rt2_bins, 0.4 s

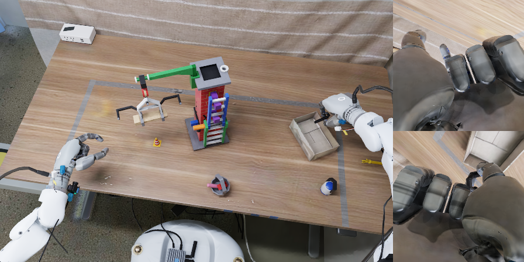R 657 -436 142, 14 -12 -98, -99 -11 -13, 8, tips -43 -153 230, -43 -167 229, -20 -143 134, 1 -143 131, 21 -149 124. L 465 300 145, 49 -61 -62, 77 63 0, 30, tips -66 145 219, -65 184 219, -32 149 122, -11 151 120, 9 156 112. Camera 32 -62 1116, 47 6 -88, 12 -99 0

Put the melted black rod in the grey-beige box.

0 128 122 88 144 141 96 255 128 128 128 128 128 128 128 128 128 128 128 128 128 128 128 128 128 128 128 128 128 169 128 128 128 128 128 128 128 128 128 128 128 128 128 128 128
